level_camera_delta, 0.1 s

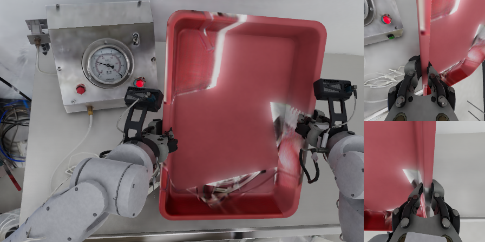R 401 622 205, 1 77 64, 100 -1 0, 13. L 74 645 163, 42 73 54, 90 -38 -19, 2. Camera 862, 16 95 28, 99 -17 0

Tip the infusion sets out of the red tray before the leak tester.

R552545504482501499487 L547535504483502500498
